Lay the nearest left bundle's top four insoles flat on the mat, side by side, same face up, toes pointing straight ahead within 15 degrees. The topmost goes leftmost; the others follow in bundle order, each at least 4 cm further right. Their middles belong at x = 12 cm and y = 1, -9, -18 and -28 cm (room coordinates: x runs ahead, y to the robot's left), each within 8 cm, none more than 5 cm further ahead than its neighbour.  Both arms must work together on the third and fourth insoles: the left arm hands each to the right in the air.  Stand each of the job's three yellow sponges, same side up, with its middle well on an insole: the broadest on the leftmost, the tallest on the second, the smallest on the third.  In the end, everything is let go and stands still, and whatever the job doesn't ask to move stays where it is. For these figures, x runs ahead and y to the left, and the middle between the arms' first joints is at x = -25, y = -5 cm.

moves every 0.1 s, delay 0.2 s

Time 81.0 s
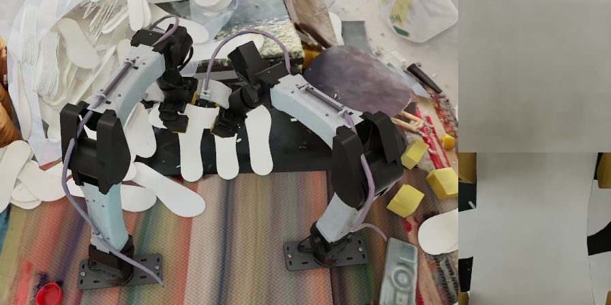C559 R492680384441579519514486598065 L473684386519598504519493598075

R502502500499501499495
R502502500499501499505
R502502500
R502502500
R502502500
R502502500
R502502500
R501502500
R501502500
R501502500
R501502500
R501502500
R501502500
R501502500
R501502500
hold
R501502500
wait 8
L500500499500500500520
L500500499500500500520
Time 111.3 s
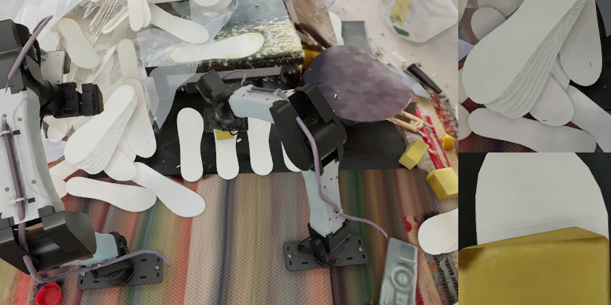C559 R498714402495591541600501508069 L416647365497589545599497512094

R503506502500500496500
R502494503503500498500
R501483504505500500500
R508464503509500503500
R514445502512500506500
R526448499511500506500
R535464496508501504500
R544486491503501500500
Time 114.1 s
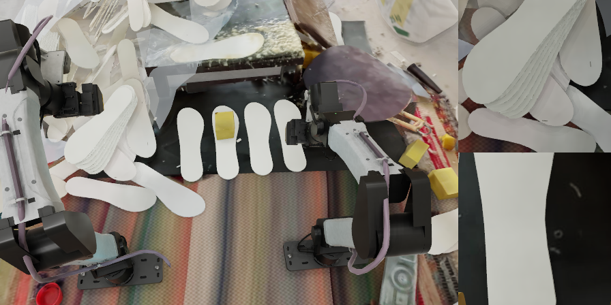C559 R555699381496588548600503503069 L416647365497589545599497512094

R524498489500496500500
R522498489500495500500
R527499487500495500500
R536498484500496500500
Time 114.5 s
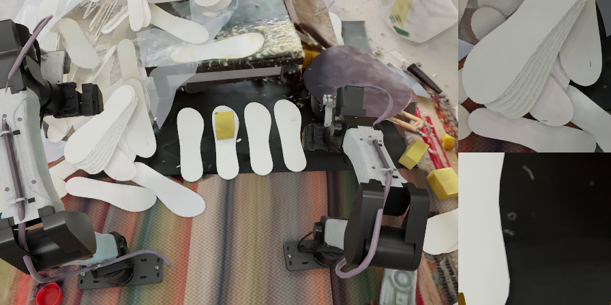C559 R566699376497589546600503501069 L416647365497589545599497512094

R523498489500495500500
R521497490501494500500
R526496489501495500500
R535496487501496499500
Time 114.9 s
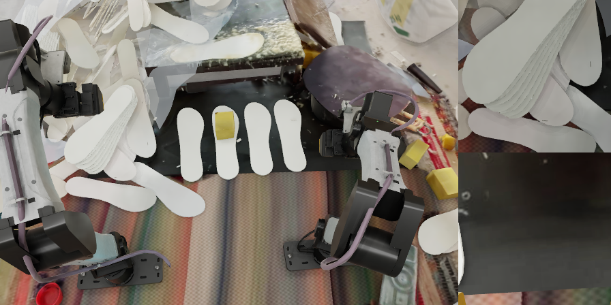C559 R576699371497589545600503501069 L416647365497589545599497512094

R523494494502495499500
R524493496502494499500
R530491495503495500500
R540490493503496499500
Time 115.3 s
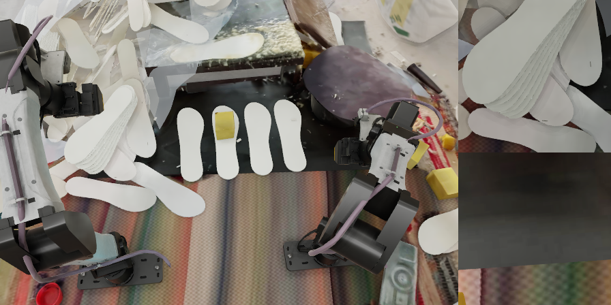C559 R585701366497590543600503500069 L416647365497589545599497512094

R528489499503495499500
R528489499504494498500
R533489497504495498500
R541490493503496498500
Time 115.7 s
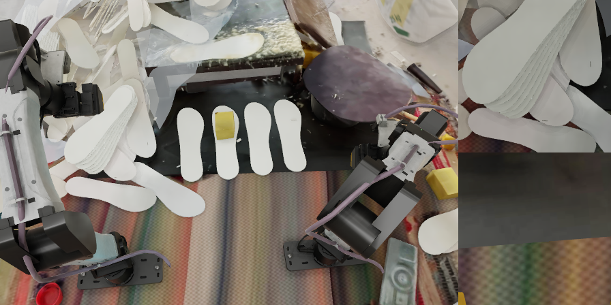C559 R595700362497591542600503499069 L416647365497589545599497512094

R529491497503495498500
R529491497503495498500
R534491495503496499500
R543491492503497498500
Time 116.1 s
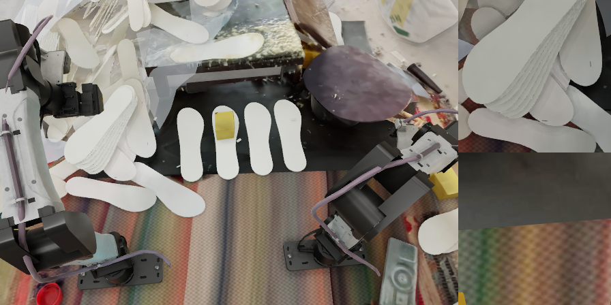C559 R605700358498591542600503500069 L416647365497589545599497512094

R531492496503497498500
R531491496503496498500
R535491494503497499500
R545492491503498498500
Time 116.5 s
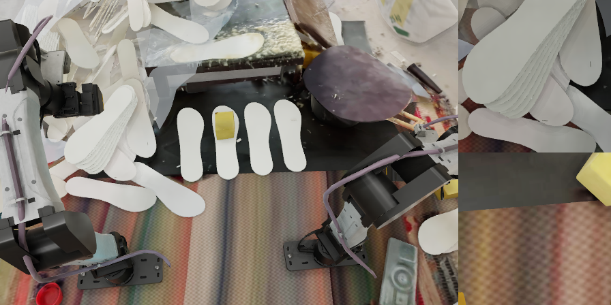C559 R615700354498591541600503500069 L416647365497589545599497512094

R532493494503498498500
R531493494503497498500
R535493493502497498500
R543493491502498498500
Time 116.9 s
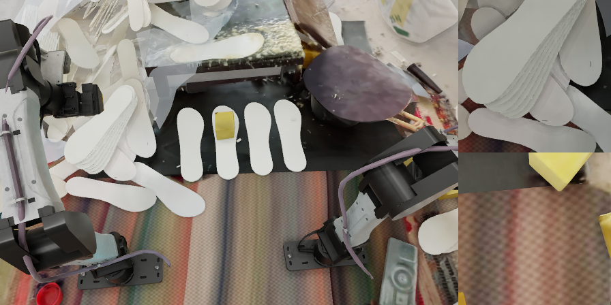C559 R626699350498591541600502500069 L416647365497589545599497512094

R533494493502498498500
R528495494502498498500
R525495495502499498500
R525495495
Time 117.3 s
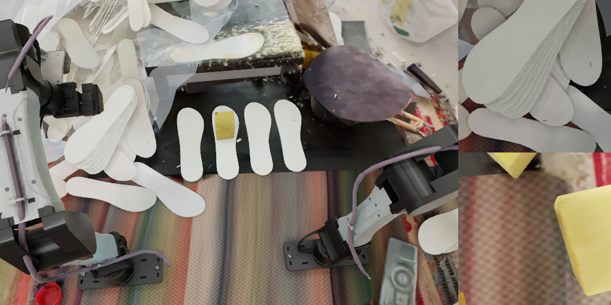C559 R636699346499591541600501500069 L416647365497589545599497512094

R522496495
R519496496
R517496497
R515496497
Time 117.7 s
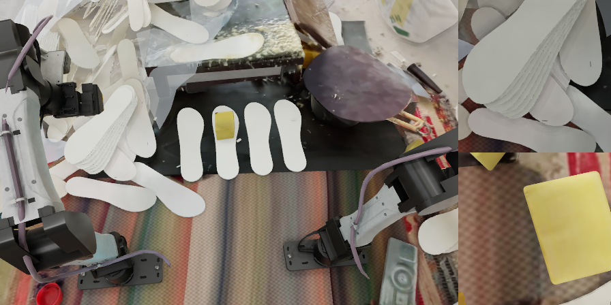C559 R642698344500591540600500500069 L416647365497589545599497512094

R515496497
R515496498
R514496498
R511496499
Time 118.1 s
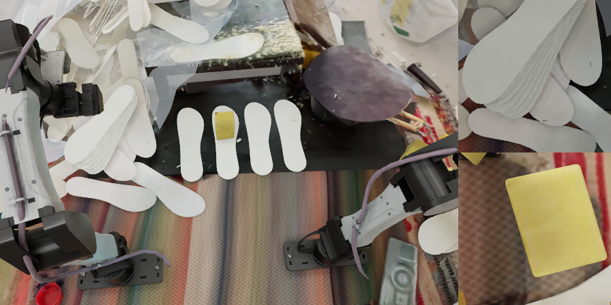C559 R645698343500592540600500500069 L416647365497589545599497512094

R509496500
R507497500
R507497500
R506497500
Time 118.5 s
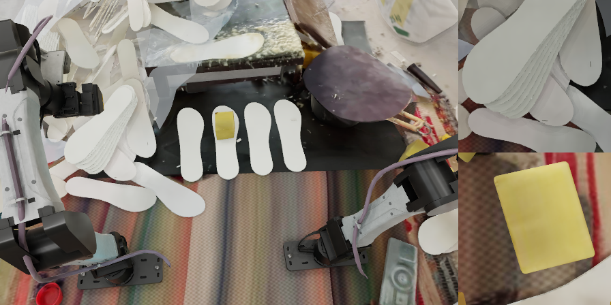C559 R646698343500592540600500500069 L416647365497589545599497512094

R506497501
R506497501
R506497501
R506497501
R506497501
R505498501
R503498500
hold
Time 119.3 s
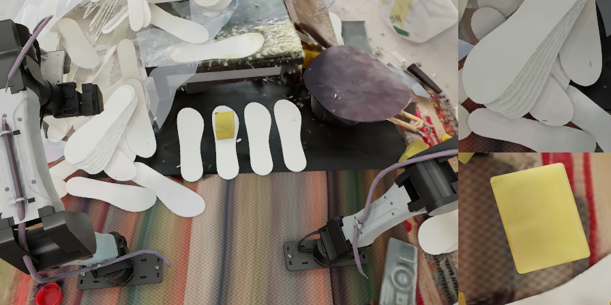C559 R647698343500591541600500500069 L416647365497589545599497512094

hold
hold
hold
R502514505500499500513
R502527510500497500513
